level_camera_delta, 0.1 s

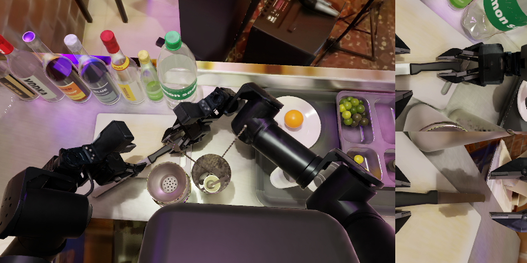R -76 780 201, -69 57 -44, -54 0 84, 31. L -156 690 145, 47 83 30, 54 0 -84, 48. Camera 810, 0 96 29, 100 0 0

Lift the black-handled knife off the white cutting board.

R500501500500500500469 L500500500500500500501
